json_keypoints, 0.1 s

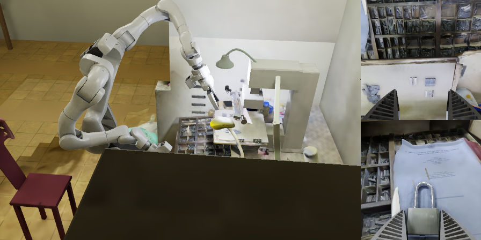R 386 -147 -101, 78 -14 -61, -18 -98 0, 53. L 544 99 204, 45 0 -89, 0 100 1, 78. Camera 514 -1551 1217, -8 82 -56, 99 10 0
{"right": {"points": [292.6, -130.1, -28.3, 392.8, -111.4, -101.4, 379.5, -183.2, -101.6]}, "left": {"points": [489.8, 98.9, 311.2, 544.5, 148.4, 204.6, 544.0, 50.2, 204.0]}}

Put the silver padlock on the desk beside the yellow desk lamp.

{"right": {"points": [294.3, -132.1, -26.7, 391.3, -134.5, -99.2, 385.2, -166.1, -99.2]}, "left": {"points": [489.9, 99.1, 311.2, 544.6, 149.5, 204.6, 544.2, 49.6, 204.0]}}
